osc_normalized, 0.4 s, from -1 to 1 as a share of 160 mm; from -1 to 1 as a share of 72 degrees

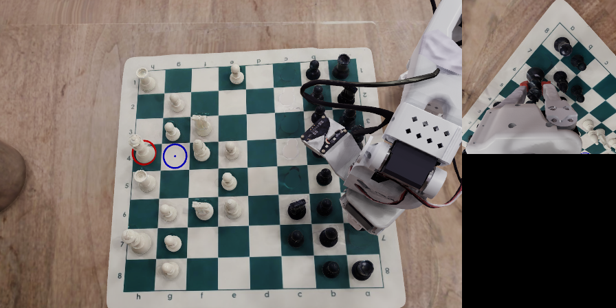R 102 153 59, 1 -2 -100, 77 64 -1, 16. Camera 201 262 558, 8 -35 -93, -100 3 -10

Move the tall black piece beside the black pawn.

[-0.031, -0.333, -0.038, 0.001, 0.004, 0.005, 1.00]
